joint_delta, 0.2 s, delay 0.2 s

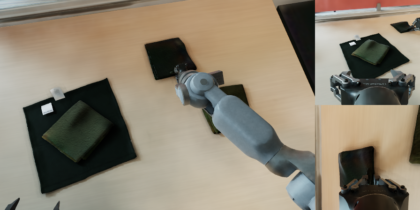R joints -33 76 -14 71 122 27 48, 682 -104 14, 65 5 -76, -75 -6 -65, 15. L joints 129 -71 -73 -136 -28 32 30, 295 343 166, 77 -21 -60, -26 -97 1, 102. Camera 109 75 1003, 42 -8 -90, -19 -98 0

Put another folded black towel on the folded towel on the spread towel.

R499491500527495511513485
